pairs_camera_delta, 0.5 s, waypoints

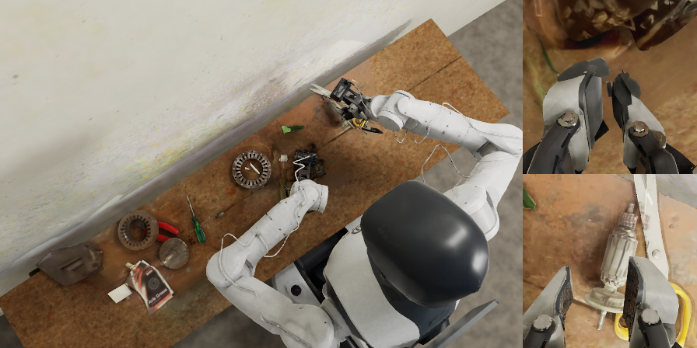R 270 -235 1372, -51 -22 83, 56 -82 13, 37. L 147 42 1419, 4 -10 99, 99 16 -2, 3. Camera 1456, 0 -16 -99

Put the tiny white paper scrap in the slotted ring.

R: rotation rx=+0.0 ry=+0.0 rz=+0.1 grip=+1 | L: position x=-30 y=-13 z=-24 rotation rx=+1.0 ry=-1.3 rz=-7.2 grip=-2
